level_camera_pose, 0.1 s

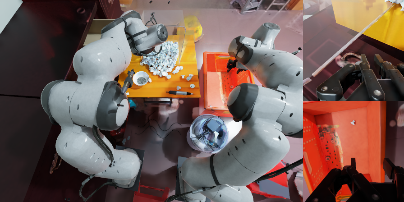R 509 795 532, -1 100 -1, -97 -1 24, 58. L -159 643 667, -52 67 52, -8 57 -82, 23. Camera 845, -6 92 38, 100 7 0
R627699383499600499403499524058 L460661417448567552492557418023

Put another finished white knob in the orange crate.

R609696378500600500402500519058 L466659412451572549492552415022
